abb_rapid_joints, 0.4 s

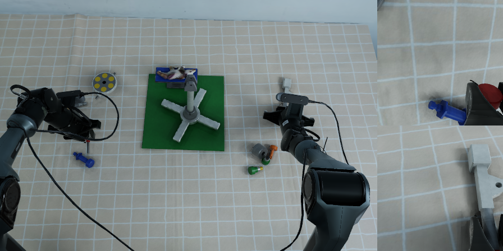R joints -1 117 -57 17 -17 -12, 493 -337 14, 76 -11 -64, -14 -99 0, 22. L joints -1 109 -76 -15 61 4, 367 248 56, 1 -22 -98, 3 -97 22, 23. Camera 32 -47 927, 40 1 -92, 3 -100 0
T_ROB_R: MoveAbsJ [-1.0,117.3,-57.5,17.1,-16.9,-11.6], vmax, fine, tool0;
T_ROB_R: g_MoveTo 21.6;
T_ROB_L: MoveAbsJ [-0.5,108.7,-76.1,-15.1,61.0,4.3], vmax, fine, tool0;
T_ROB_L: g_MoveTo 23.0;

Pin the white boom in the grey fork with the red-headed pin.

T_ROB_R: MoveAbsJ [-0.6,114.8,-57.8,22.0,-14.4,-16.3], vmax, fine, tool0;
T_ROB_R: g_MoveTo 0.0;
T_ROB_L: g_MoveTo 0.0;
